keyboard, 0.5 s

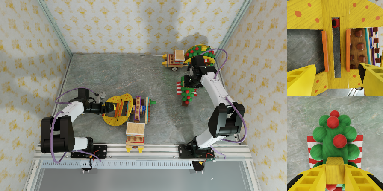R 280 792 523, 0 94 34, 100 2 -6, 24. L -192 878 401, 76 61 23, 65 -74 -18, 67. Camera 954, 1 87 49, 100 -1 0

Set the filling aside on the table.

R> a1 f7 w2 i1 x24 L> a1
